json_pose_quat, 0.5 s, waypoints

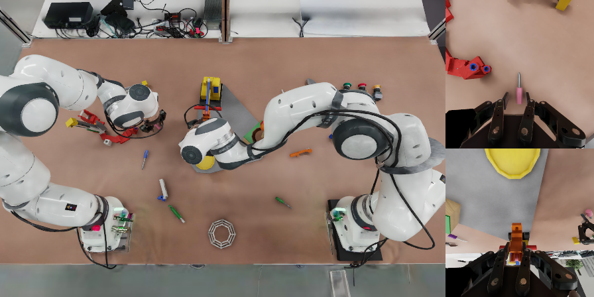R 391 99 131, 71 -6 -71, 8 100 -1, 30. L 413 354 18, 10 13 -99, 70 -71 -2, 40. Camera -83 20 1058, 34 0 -94, 0 -100 0
{"right": {"position": [0.391, 0.099, 0.131], "rotation": [0.383, 0.037, 0.923, -0.019], "gripper": 0.030}, "left": {"position": [0.413, 0.354, 0.018], "rotation": [0.040, -0.922, -0.378, -0.070], "gripper": 0.040}}

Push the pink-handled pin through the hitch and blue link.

{"right": {"position": [0.394, 0.099, 0.129], "rotation": [0.384, 0.034, 0.923, -0.014], "gripper": 0.000}, "left": {"position": [0.414, 0.349, 0.017], "rotation": [0.029, -0.925, -0.372, -0.069]}}
